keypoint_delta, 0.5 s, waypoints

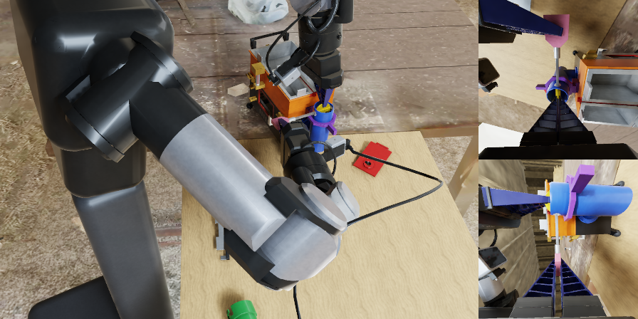R 96 716 794, -14 10 99, 4 99 -10, 10. L 194 697 841, 11 99 -8, -41 12 91, 3. Camera 895, 0 73 69, 100 0 0

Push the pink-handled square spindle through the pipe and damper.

R507502504498510499498490501 L500499499503500496499501504
